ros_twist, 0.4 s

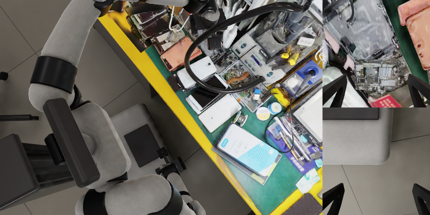R 197 -176 -381, 0 1 -100, 100 0 0, 90. L 546 233 48, 2 6 -100, -94 33 0, 79. Base. Camera 182 -107 958, 9 17 -98, 89 -46 0

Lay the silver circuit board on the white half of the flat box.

right_twist: {linear: {x: 0.000, y: 0.000, z: 0.000}, angular: {x: 0.00, y: 0.00, z: 0.00}}
right_gripper: {position: 0.089}
left_twist: {linear: {x: -0.005, y: -0.008, z: -0.046}, angular: {x: -0.01, y: 0.01, z: -0.04}}
left_gripper: {position: 0.079}
cmd_vel: {linear: {x: 0.000, y: 0.000}, angular: {z: 0.000}}
